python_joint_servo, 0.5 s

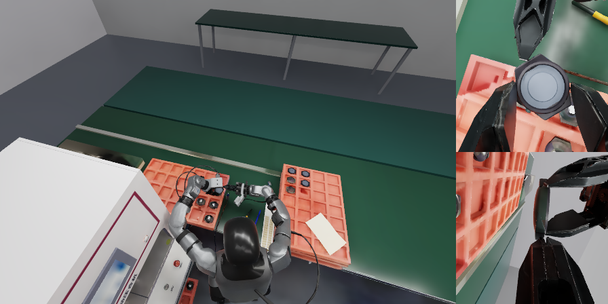R joints -73 -32 46 44 -54 -51 -18, 374 48 179, 27 96 -12, -22 18 96, 0. L joints -99 61 -76 21 -40 19 -68, 361 86 180, 15 -60 -79, -98 1 -19, 44. Camera -128 67 1104, 63 -4 -78, -6 -100 0
right.servo_j([-1.274, -0.560, 0.810, 0.771, -0.948, -0.887, -0.322])
right.gripper.move(0.000)
left.servo_j([-1.725, 1.059, -1.324, 0.373, -0.698, 0.325, -1.185])
left.gripper.move(0.044)

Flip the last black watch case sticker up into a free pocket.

right.servo_j([-1.254, -0.603, 0.802, 0.715, -0.934, -0.926, -0.340])
left.servo_j([-1.733, 1.051, -1.303, 0.375, -0.712, 0.317, -1.171])
left.gripper.move(0.033)
